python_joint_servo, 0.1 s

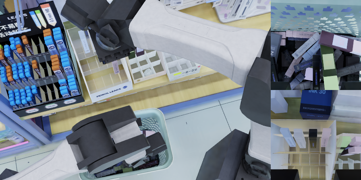R joints -5 111 97 -55 18 36, 291 -6 129, 45 7 -89, 19 -98 2, 11. L joints -26 159 72 0 -17 -77, 103 -18 -276, 30 3 -95, 5 -100 -1, 21. Camera -51 0 775, 36 -6 -93, -17 -98 0
right.servo_j([-0.096, 1.933, 1.699, -0.968, 0.307, 0.622])
right.gripper.move(0.011)
left.servo_j([-0.456, 2.779, 1.260, 0.003, -0.304, -1.338])
left.gripper.move(0.021)

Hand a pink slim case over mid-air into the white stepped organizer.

right.servo_j([-0.096, 1.933, 1.666, -0.917, 0.306, 0.620])
right.gripper.move(0.000)
left.servo_j([-0.445, 2.797, 1.277, 0.003, -0.304, -1.327])
left.gripper.move(0.022)
